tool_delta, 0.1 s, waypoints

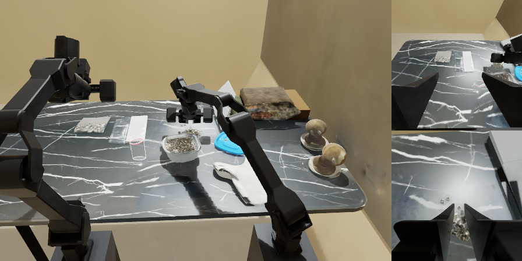R -24 640 980, 2 83 55, 100 -1 -3, 18. L -327 397 749, -5 66 75, 100 1 5, 86. Camera 675, 0 57 82, 100 0 0

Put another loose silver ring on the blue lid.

R490500518500500500501 L500500500500500500501
